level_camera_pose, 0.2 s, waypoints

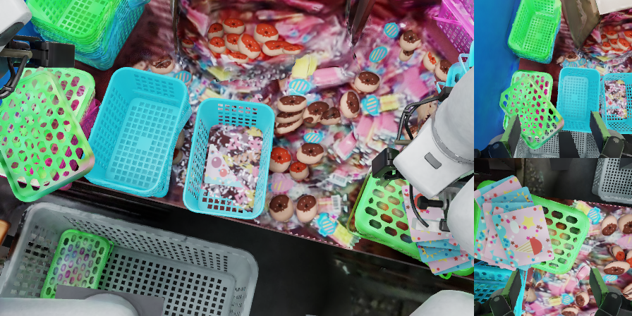R 275 762 192, 1 100 -7, -100 1 9, 88. L -261 565 315, 4 88 47, 99 1 -12, 87. Camera 954, 0 96 29, 100 0 0
R569691298501600493400501509088 L435641329504588547599501488087

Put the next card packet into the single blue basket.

R572696292500600491400499494088
